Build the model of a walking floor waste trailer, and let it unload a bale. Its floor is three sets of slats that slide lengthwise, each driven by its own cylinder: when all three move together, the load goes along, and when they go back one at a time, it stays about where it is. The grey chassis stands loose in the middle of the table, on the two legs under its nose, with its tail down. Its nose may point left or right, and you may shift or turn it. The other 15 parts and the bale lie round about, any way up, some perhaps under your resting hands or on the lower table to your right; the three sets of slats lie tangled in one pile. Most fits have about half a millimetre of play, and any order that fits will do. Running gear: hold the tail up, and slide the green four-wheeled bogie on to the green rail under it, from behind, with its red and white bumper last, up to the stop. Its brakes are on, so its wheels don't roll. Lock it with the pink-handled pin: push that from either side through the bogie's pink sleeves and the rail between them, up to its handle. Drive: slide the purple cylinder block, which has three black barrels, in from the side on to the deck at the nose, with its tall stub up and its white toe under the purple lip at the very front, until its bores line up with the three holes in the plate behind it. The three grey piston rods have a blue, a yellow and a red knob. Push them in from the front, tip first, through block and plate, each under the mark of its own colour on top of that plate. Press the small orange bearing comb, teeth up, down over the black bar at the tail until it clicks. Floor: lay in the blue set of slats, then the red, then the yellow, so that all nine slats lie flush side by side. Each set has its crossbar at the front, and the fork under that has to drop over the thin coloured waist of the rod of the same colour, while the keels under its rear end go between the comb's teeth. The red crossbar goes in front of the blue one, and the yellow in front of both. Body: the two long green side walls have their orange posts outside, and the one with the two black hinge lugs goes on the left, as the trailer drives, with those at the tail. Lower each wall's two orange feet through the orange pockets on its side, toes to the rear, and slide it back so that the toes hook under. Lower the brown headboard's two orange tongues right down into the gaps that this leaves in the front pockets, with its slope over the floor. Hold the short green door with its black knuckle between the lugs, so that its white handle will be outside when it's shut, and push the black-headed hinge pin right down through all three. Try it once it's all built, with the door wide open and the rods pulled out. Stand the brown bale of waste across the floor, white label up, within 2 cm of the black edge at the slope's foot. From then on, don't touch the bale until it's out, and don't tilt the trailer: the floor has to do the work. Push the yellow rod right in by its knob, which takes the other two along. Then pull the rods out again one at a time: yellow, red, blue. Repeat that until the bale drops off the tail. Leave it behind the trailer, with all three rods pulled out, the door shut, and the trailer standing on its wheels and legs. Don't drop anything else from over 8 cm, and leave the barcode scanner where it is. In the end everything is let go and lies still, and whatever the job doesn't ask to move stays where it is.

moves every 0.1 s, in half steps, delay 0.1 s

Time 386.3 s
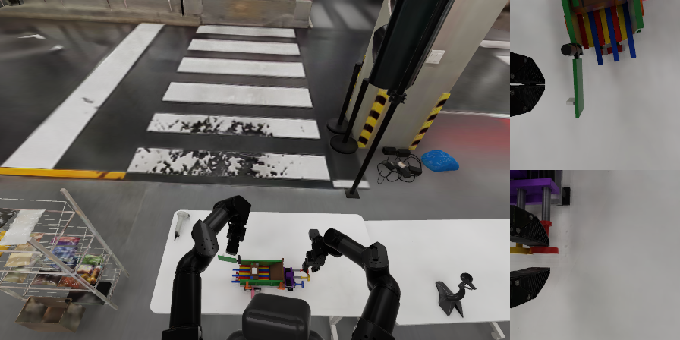C546 R583834388498600499600502499026e613719335 L482803406482598503404482520000e462708347

R515498506 Le490498499
R513498506 Le490496499
R511500505 Le490496499
R504500501 Le490496499
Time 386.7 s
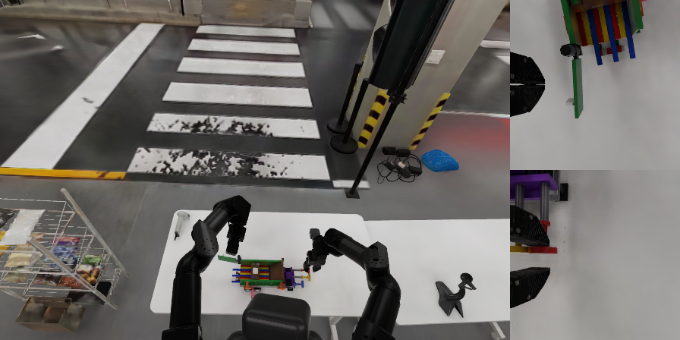C546 R585834389499600500600501499026e613719335 L482803406483598503404482520000e462708347

Le490496499
Le490498499
R498486500 Le490496499
R494474501 Le490496499
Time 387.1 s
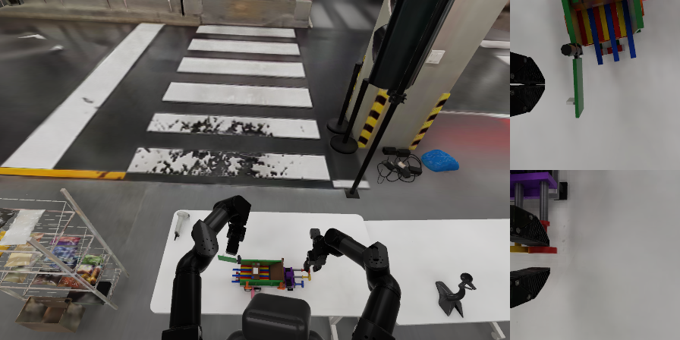C546 R585833389500600500600500499026e614719335 L482803406483598503404482520000e462708347

R490468497 Le490498499
R487470492 Le490498499
R467482468 Le490498499
R450494446 Le490498499
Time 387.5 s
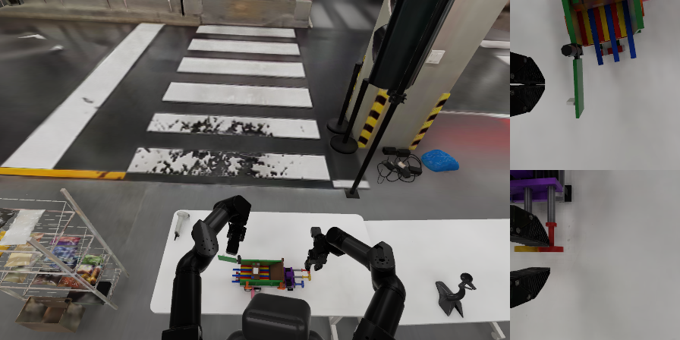C546 R585828388501600500600499498026e617717333 L482803406483598503404482520000e462708347

R448500441499496504500 Le490498499
R447500437499496504500 Le490498499
R445498437 Le490498499
R449500438 Le490498499
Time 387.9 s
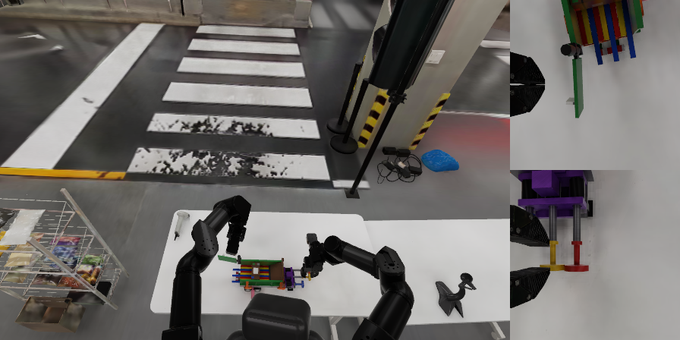C546 R578828377502600501600499498026e623717329 L482803406482598503404482520000e462708347

R465504462e506518487 Le490498499
R480506487e499518496 Le490496499
R485516496 Le490496499
R490526497 Le490496499
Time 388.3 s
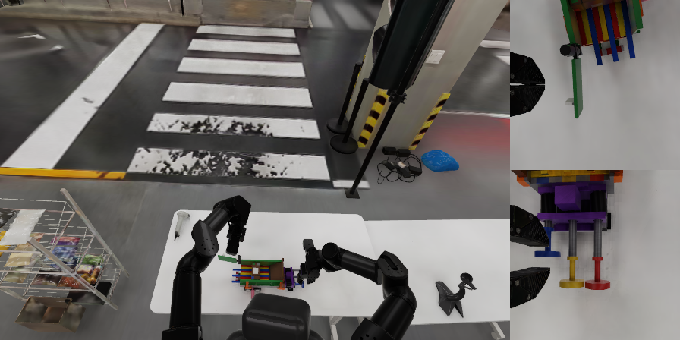C546 R574829372501600501600499499026e625719327 L482803406483598503404482520000e462708347

R491526495 Le490496499
R497522492 Le490498499
R513512494 Le490498499
R525506495 Le490498499
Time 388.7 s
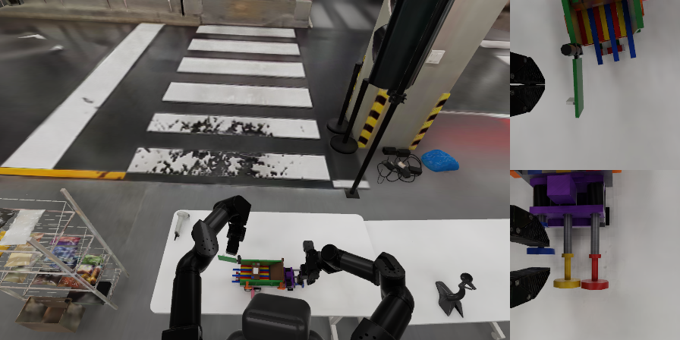C546 R575833372500600501600500499026e624721327 L482803406483598503404482520000e462708347

R526502497 Le490498499
R522500497 Le490498499
R516498496 Le490498499
R518500498 Le490498499
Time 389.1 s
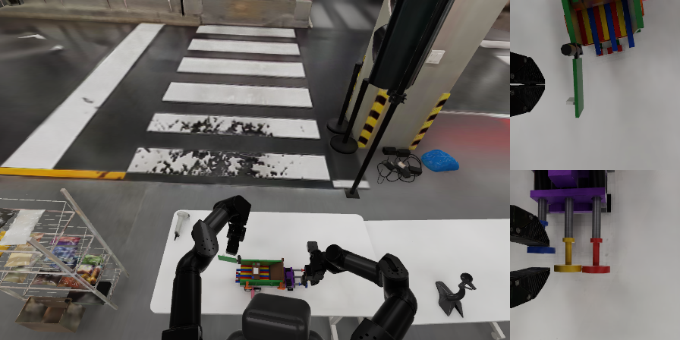C546 R580834371500600501600500499026e626720325 L482803406482598503404482520000e462708347

R512500498 Le490498499
R510500497 Le490498499
R506500497 Le490496499
R506500497 Le490496499
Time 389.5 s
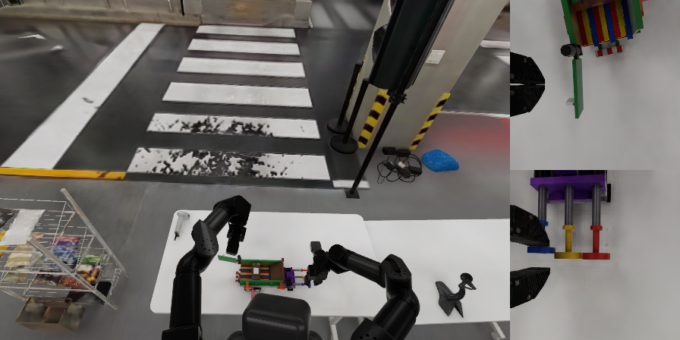C546 R584834371500600501600500499026e627719324 L482803406483598503404482520000e462708347

R508500497 Le490496499
R508500497 Le490496499
Le490498499
Le490498499
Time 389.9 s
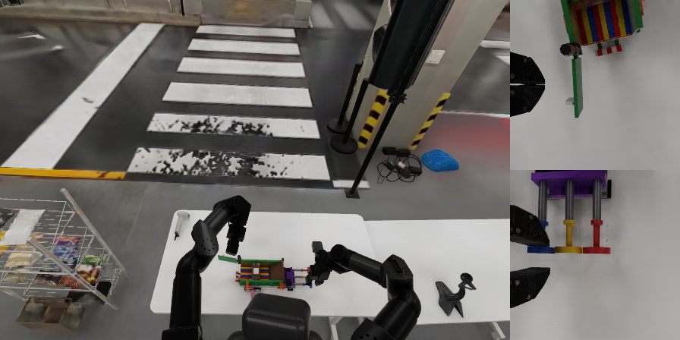C546 R585833371500600501600500499026e628719324 L482803406483598503404482520000e462708347

Le490498499
Le490498499
Le490498499
Le490498499
Le490498499
R492500501 Le490498499
R484500504 Le490498499
R484500532 Le490498499
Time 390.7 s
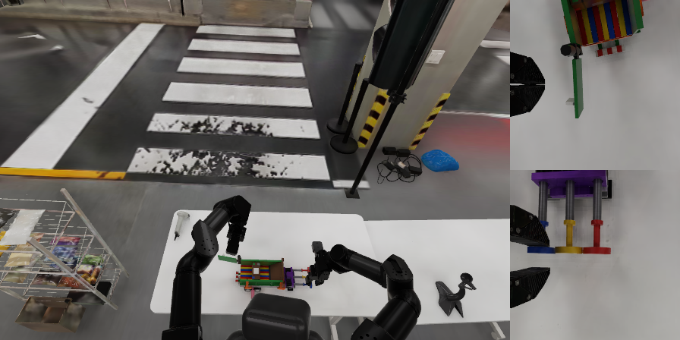C546 R585833371500600500600500499026e627719324 L482803406483598503404482520000e462708347

R483500553 Le490498499
R485498556 Le490498499
R482498531 Le490498499
R475498511 Le490496499
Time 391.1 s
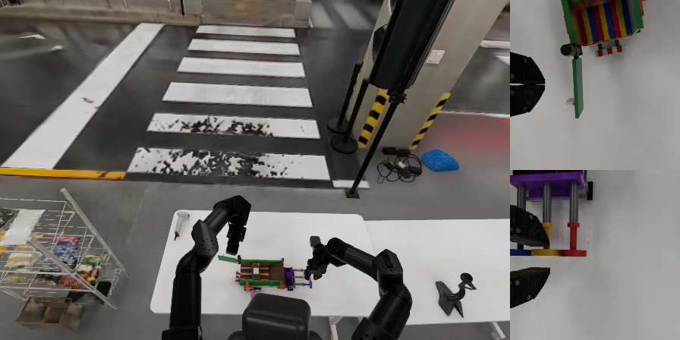C546 R584834379501600500600499499026e622720329 L482803406483598503404482520000e462708347

R464496503 Le490496499
R460496501 Le490496499
R460496499 Le490496499
R470498500 Le490498499
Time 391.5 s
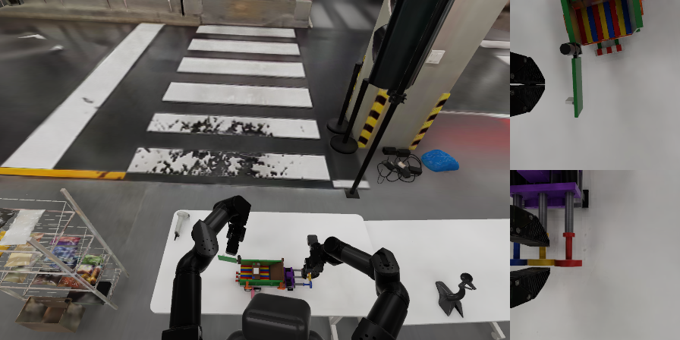C546 R581834380501600500600499499026e620720330 L482803406482598503404482520000e462708347

R468498500 Le490498499
R464496499 Le490498499
R458496500 Le490498499
R453496498499500506500 Le490498499
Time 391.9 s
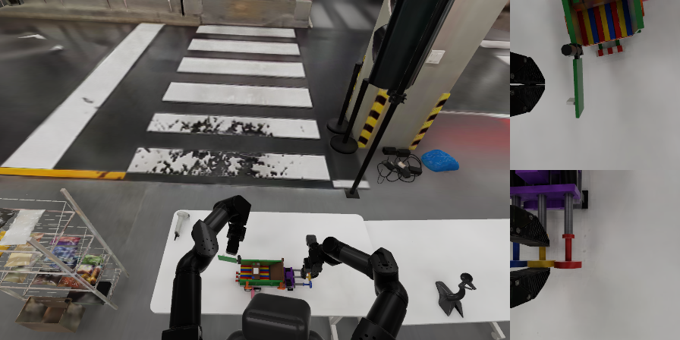C546 R580834380503600500600497499026e619721331 L482803406483598503404482520000e462708347

R451496499499500506500 Le490498499
R462496499 Le490498499
R474496500 Le490498499
R478496499 Le490498499
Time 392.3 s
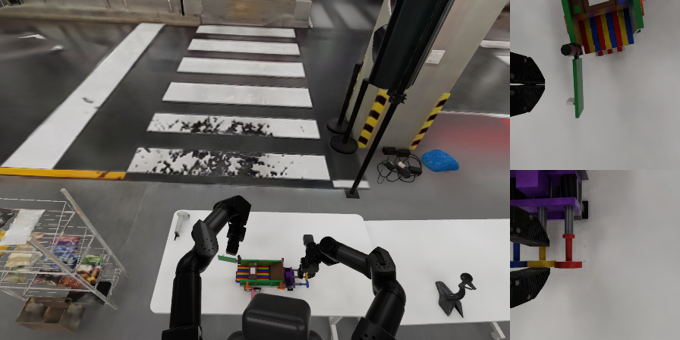C546 R576834380502600500600498498026e618721332 L482803406483598503404482520000e462708347

R478496499 Le490496499
R478496499 Le490496499
R478496499 Le490496499
R484498498 Le490498499
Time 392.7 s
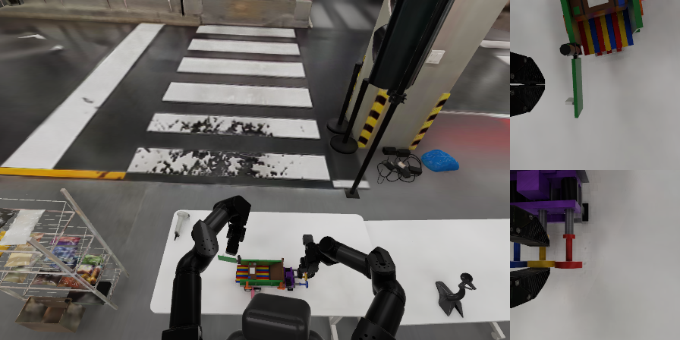C546 R575833380501600500600499498026e618721332 L482803406482598503404482520000e462708347

R490500499 Le490498499
R494500501 Le490498499
Le490498499
Le490498499
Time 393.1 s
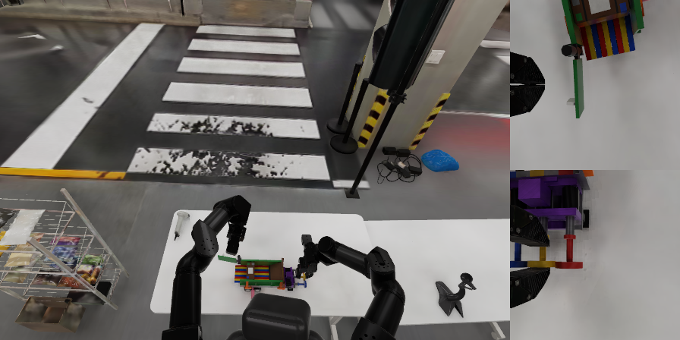C546 R573833380500600500600500499026e617721332 L482803406483598503404482520000e462708347

Le490498499
Le490498499
R496500499 Le490498499
R490500499 Le490498499
R490500499 Le490498499
R488498500 Le490498499
R488498500 Le490498499
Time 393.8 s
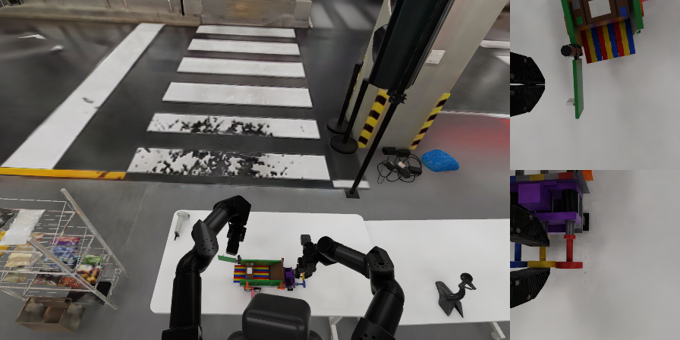C546 R572833380500600500600500498026e617721332 L482803406483598503404482520000e462708347

R488498500 Le490498499
R486498500 Le490498499
R486500500 Le490496499
R486500500 Le490496499
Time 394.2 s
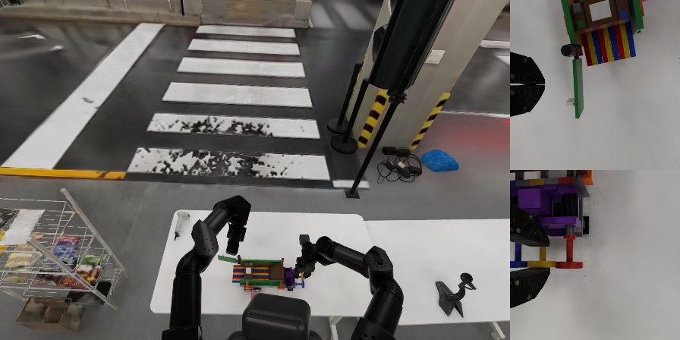C546 R570833380500600500600500498026e616722333 L482803406483598503404482520000e462709347

R486498500 Le490496499
R486498500 Le490498499
R488498500 Le490498499
R492498499 Le490498499
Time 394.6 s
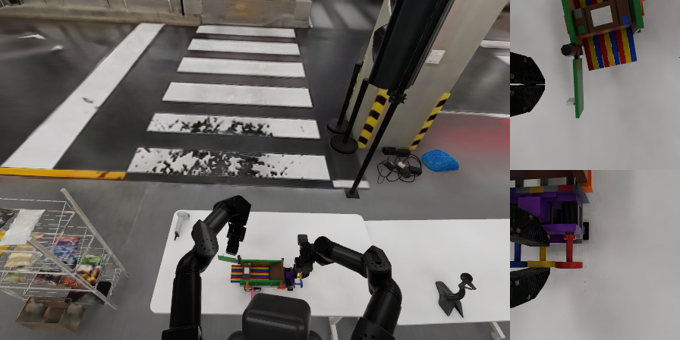C546 R568833380500600500600500498026e615722333 L482803406483598503404482520000e462708347

Le490498499
Le490498499
Le490498499
Le490498499
R518502500 Le490498499
R538504499 Le490498499
R559504500 Le490498499
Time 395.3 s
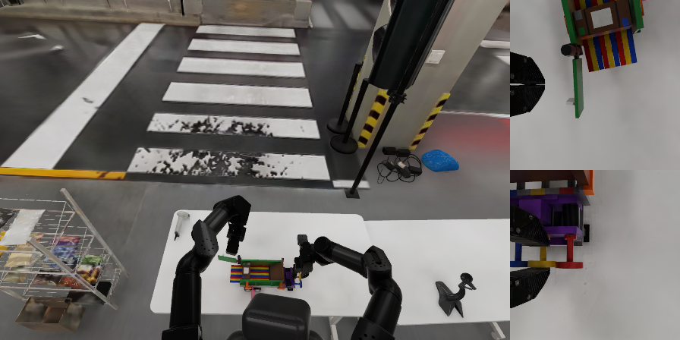C546 R569833380499600500600501499026e616722333 L482803406483598503404482520000e462708347

R569504503 Le490498499
R569502503 Le490498499
R571502502 Le490498499
R559502502 Le490498499
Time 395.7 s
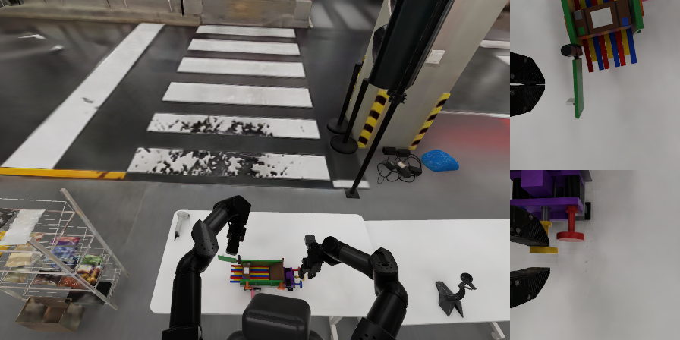C546 R578833380498600500600502499026e619720330 L482803406483598503404482520000e462709347

R545502502 Le490498499
R528502500 Le490496499
R522502501 Le490496499
R514490500 Le490496499
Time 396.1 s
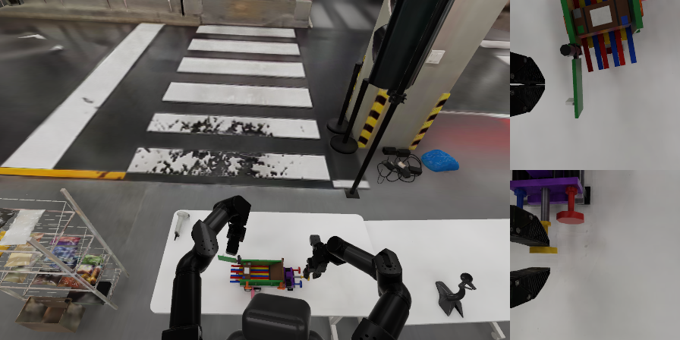C546 R583833380499600500600501499026e621719329 L482803406482598503404482520000e462709347

R508476501 Le490498499
R505470505 Le490498499
R501472510 Le490498499
R479484523e483508510 Le490498499
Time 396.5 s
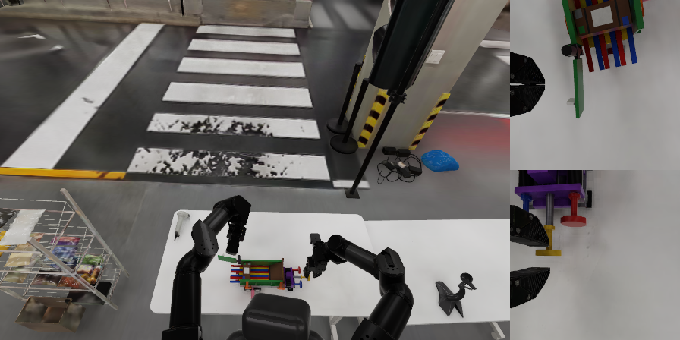C546 R582829380499600499600501499026e622718329 L482803406483598503404482520000e462708347

R458494536e461518523 Le490498499
R463502525 Le490498499
R471502526 Le490498499
R464504535 Le490498499
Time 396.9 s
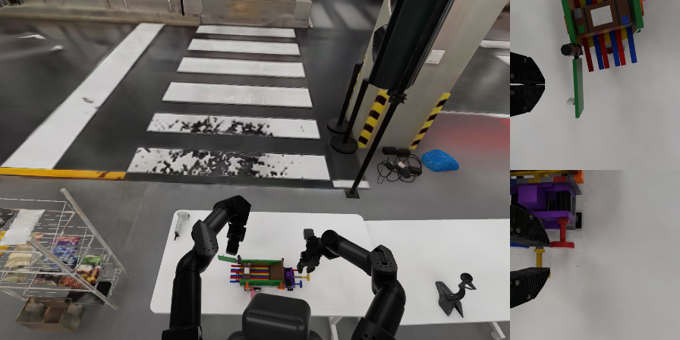C546 R575827385499600500600501499026e617720333 L482803406482598503404482520000e462709347

R469502526 Le490498499
R498504514 Le490498499
R515510504 Le490496499
R510520501 Le490496499
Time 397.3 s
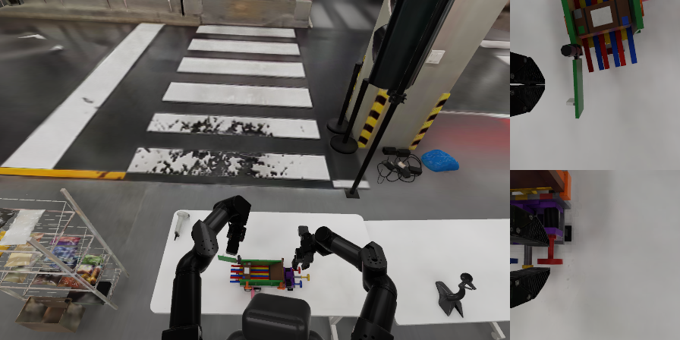C546 R569828389499600500600501499026e611721336 L482803406483598503404482520000e462709347

R510530499 Le490496499
R514530500 Le490498499
R518526500 Le490498499
R542514500 Le490498499
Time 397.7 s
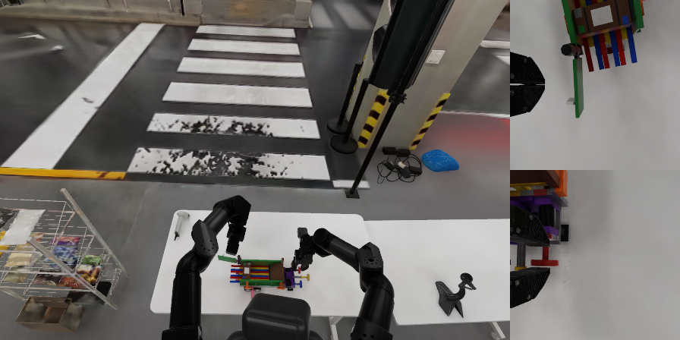C546 R569832389499600500600501499026e609723336 L482803406483598503404482520000e462709347

R556508498 Le490498499
R557504500 Le490498499
R547502502 Le490498499
R545502502 Le490498499
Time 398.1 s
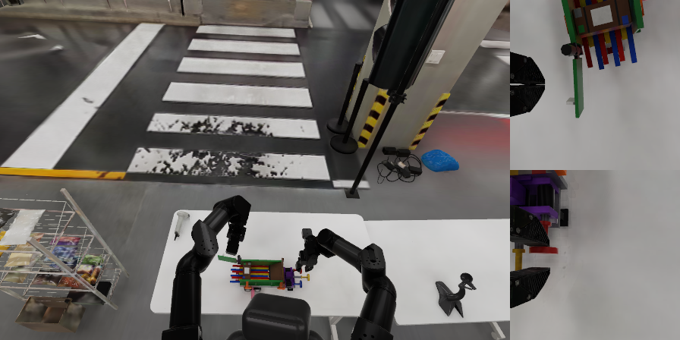C546 R575833389498600500600502499026e611723335 L482803406482598503404482520000e462709347

R547502502 Le490498499
R541500503 Le490498499
R534502501 Le490498499
R533502502 Le490498499
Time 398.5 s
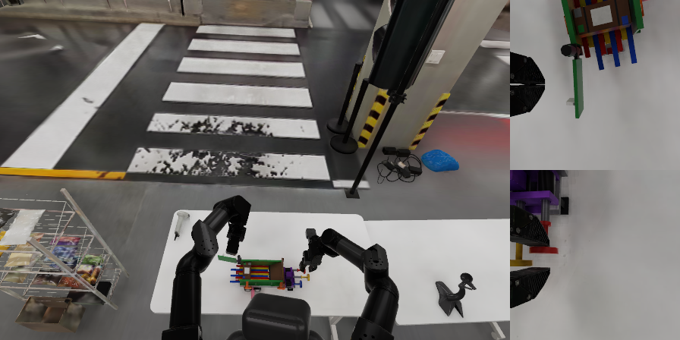C546 R580833389498600500600502499026e613722335 L482803406483598503404482520000e462709347

R533502502 Le490496499
R534502501 Le490496499
R533500502 Le490496499
R528502500 Le490498499
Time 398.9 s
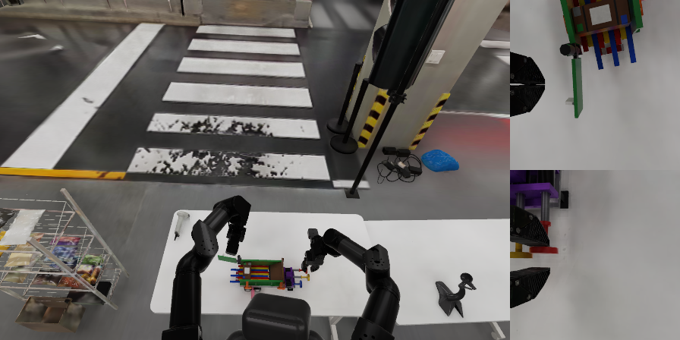C546 R582833389498600500600502499026e613722334 L482803406482598503404482520000e462709347

R522502501e505508493 Le490498499
R518502502 Le490498499
R516502500 Le490498499
R514502500 Le490498499
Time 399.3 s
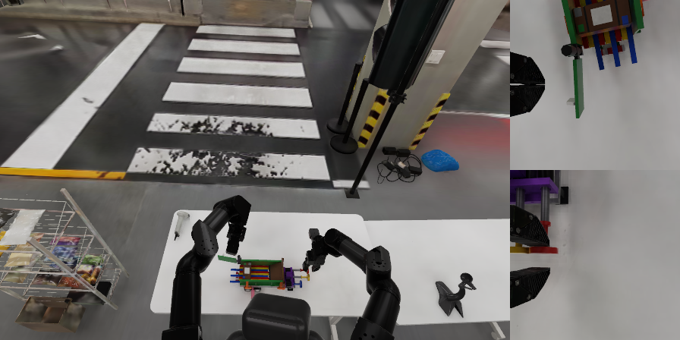C546 R583833389499600500600501499026e614722334 L482803406483598503404482520000e462709347

R514502500 Le490498499
R512502500 Le490498499
R512502500 Le490498499
R510500501 Le490498499
R510500501 Le490498499
Le490498499
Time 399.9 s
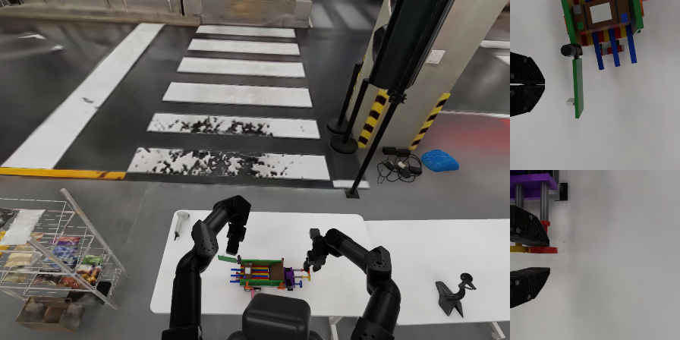C546 R585833389500600500600500499026e614722333 L482803406483598503404482520000e462709347

Le490496499
Le490496499
Le490496499
Le490498499
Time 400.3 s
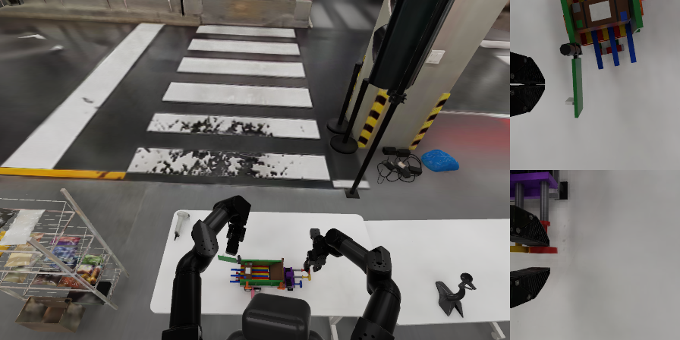C546 R585833389500600500600500499026e614722333 L482803406482598503404482520000e462709347

Le490498499
Le490498499
Le490498499
Le490498499
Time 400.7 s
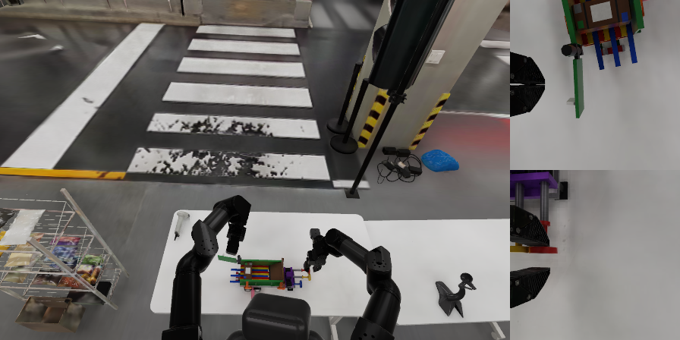C546 R585833389500600500600500499026e614722333 L482803406483598503404482520000e462709347

Le490498499
Le490498499
R496488501 Le490498499
R492474501 Le490498499
R492468499 Le490498499
R490470499 Le490498499
R482482470 Le490498499
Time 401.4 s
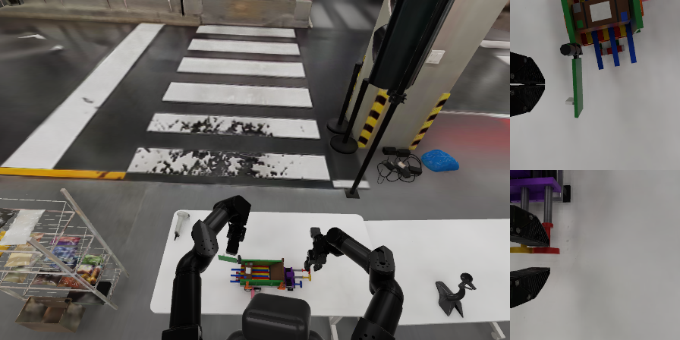C546 R586829388501600500600499498026e617721332 L482803406483598503404482520000e462709347

R464492442 Le490498499
R462500443499496506500 Le490498499
R468502470499496506500 Le490498499
R477504495 Le490498499
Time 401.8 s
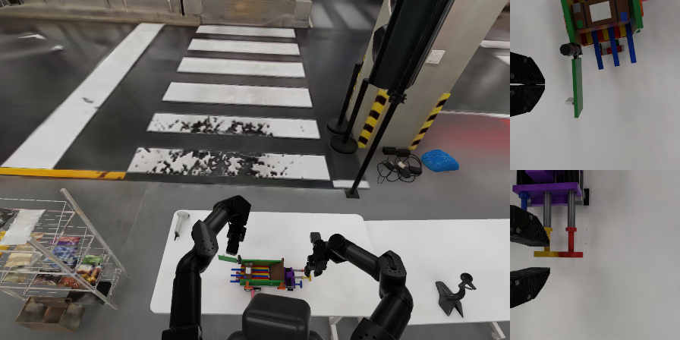C546 R584828380501600500600499499026e623720328 L482803406483598503404482520000e462709347

R484516500 Le490498499
R482524498 Le490498499
R487524496 Le490496499
R489520495 Le490496499
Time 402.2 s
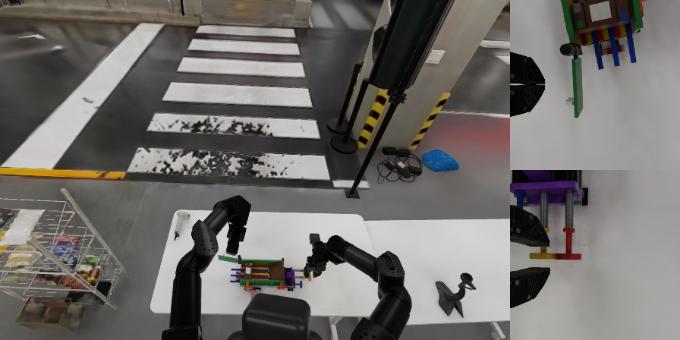C546 R583831380501600501600499499026e622721328 L482803406483598503404482520000e462709347

R495512497 Le490496499
R495504497 Le490498499
R501500496 Le490498499
R508500497 Le490498499
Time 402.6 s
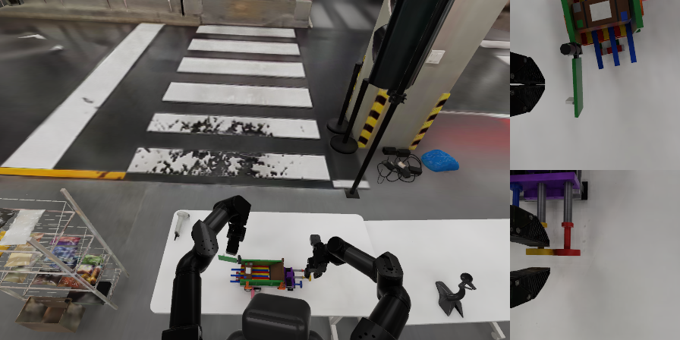C546 R585834380501600500600499499026e622722328 L482803406483598503404482520000e462709347

Le490498499
Le490498499
R498486500 Le490498499
R494474499 Le490498499
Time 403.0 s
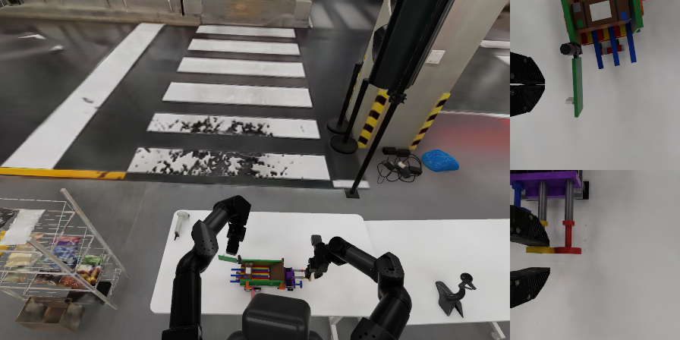C546 R585833380499600500600501499026e622722327 L482803406482598503404482520000e462709347

R492468503e507498495 Le490498499
R491470507e503500495 Le490498499
R481482535 Le490498499
R467492551 Le490498499
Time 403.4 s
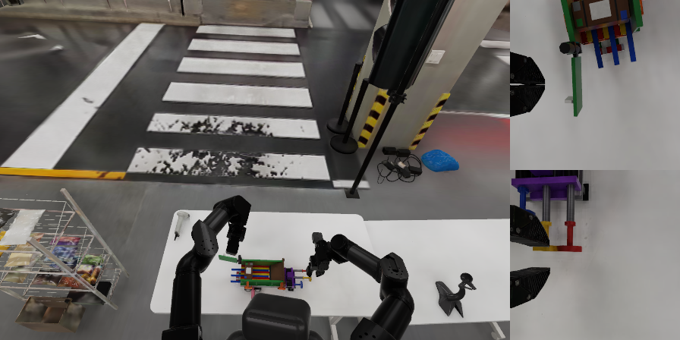C546 R586829381501600500600499499026e623721327 L482803406483598503404482520000e462709347

R461494556 Le490498499
R476500530 Le490498499
R483506508 Le490498499
R486518498 Le490496499
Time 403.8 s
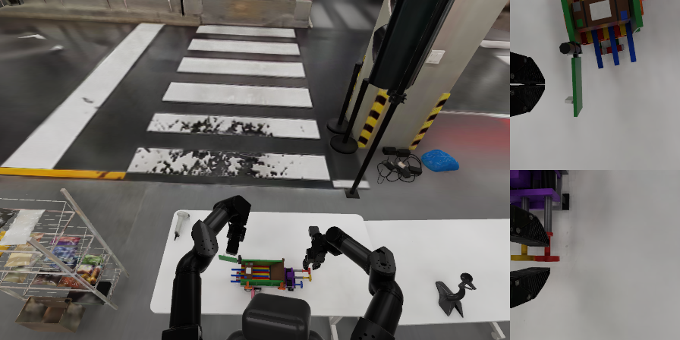C546 R583828389501600500600499499026e616722333 L482803406483598503404482520000e462709347

R483526496 Le490496499
R483520496 Le490496499
R486514498 Le490498499
R488514500 Le490498499
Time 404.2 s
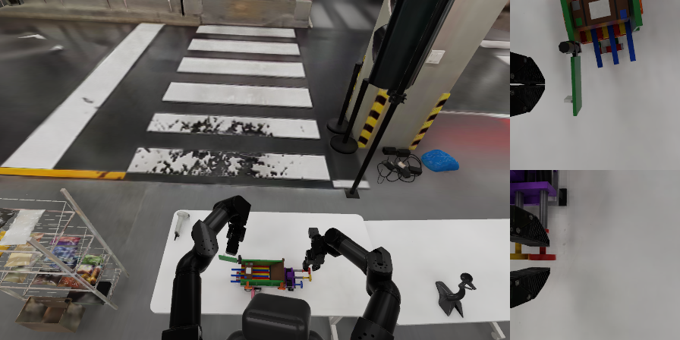C546 R584832389501600500600499499026e614723333 L482803406482598503404482520000e461709347

R487510496 Le490498499
R491504495 Le490498499
R494500497 Le490498499
R495500497 Le490498499
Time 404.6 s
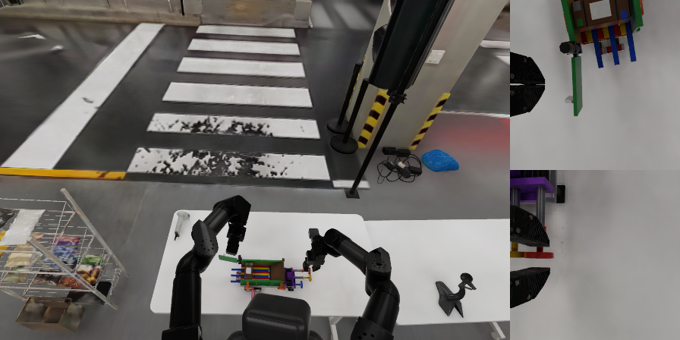C546 R584833389501600500600499499026e614724333 L482803406482598503404482520000e462709347

R498500498 Le490498499
R498500498 Le490498499
R500498500 Le490498499
Le490498499
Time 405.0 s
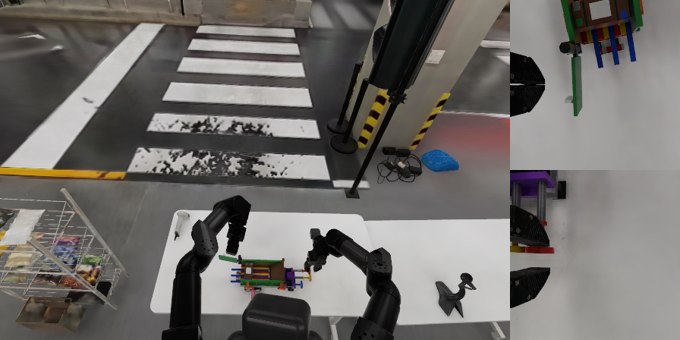C546 R586834389500600500600500499026e614724333 L482803406483598503404482520000e462709347

Le490498499
Le490498499
Le490496499
Le490496499
Le490496499
